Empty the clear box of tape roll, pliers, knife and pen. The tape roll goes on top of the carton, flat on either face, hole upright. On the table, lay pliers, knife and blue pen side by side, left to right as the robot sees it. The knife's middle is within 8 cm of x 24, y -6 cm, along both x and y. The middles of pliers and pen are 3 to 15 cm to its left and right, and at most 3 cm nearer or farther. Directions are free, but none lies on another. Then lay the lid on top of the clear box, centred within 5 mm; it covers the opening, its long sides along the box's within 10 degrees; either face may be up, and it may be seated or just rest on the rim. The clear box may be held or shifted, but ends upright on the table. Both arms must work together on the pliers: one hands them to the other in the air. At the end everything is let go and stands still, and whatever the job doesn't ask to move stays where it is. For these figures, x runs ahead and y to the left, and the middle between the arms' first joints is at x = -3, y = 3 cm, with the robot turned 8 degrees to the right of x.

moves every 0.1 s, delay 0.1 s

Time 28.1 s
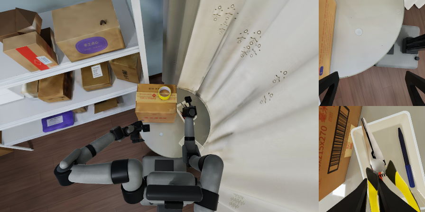C570 R552807343476593529595517525014e551758250 L475777295552585495505491401089e409680240

R512512439500472502490e547514441 L500518490495493477500
R505510440500470503490 L501516491496493477500
R501504442500470505490 L503516489496494476500
R504503442500472506490 L505516488495494475500
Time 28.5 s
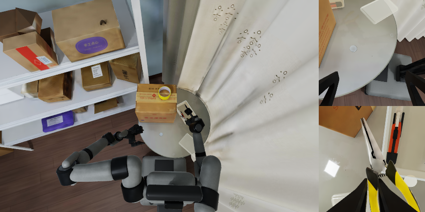C570 R554810320462591518578520560014e569763228 L475783292578563498511483402089e408687240

R495499442500474510490e535490452 L506516489495494475500
R484495441498475514490e533487457 L506516489496494475500
R471488448497480518490 L506516489496494475500
R462481457495486521490 L506516489496494475500
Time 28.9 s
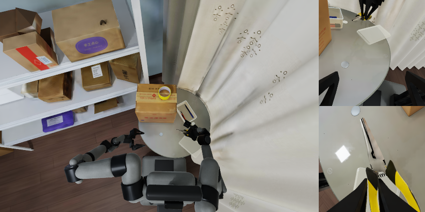C570 R549809298444583502548531582014e579760210 L476788289594533502512473404089e408702241

R447474470493494525490e499499489 L507516489496494475500
R443471481491500526490e496501498 L507516489496494475500
R443469490490503525490 L507516488496494474500
R442467495490505525490 L507516488496494474500
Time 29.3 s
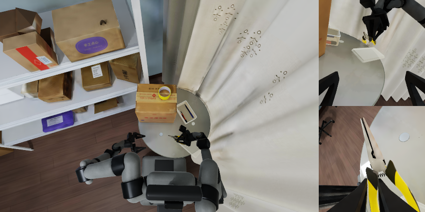C570 R530800288420559491529552580014e577760205 L477793285600499509508464407089e412721238

R440465497490506526490 L509515489496494474500
R440466495489506527490e473507499 L512513490496494474500
R441468494489507527490e472505496 L521505496497495481500
R444470494488507525490 L529498500497497487500
